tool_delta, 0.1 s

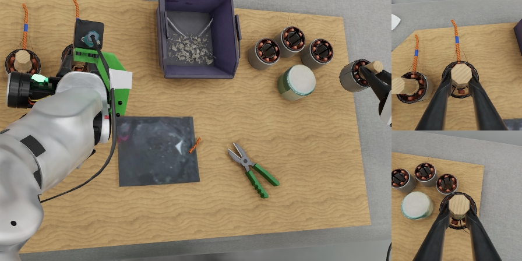R 485 586 252, -19 61 77, 97 0 24, 17. L 49 617 235, 1 62 79, 100 0 -1, 18. Camera 712, 31 93 21, 95 -32 0

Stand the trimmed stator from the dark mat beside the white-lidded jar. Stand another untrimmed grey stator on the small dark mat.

R491500507500500500486 L500507492495500504487
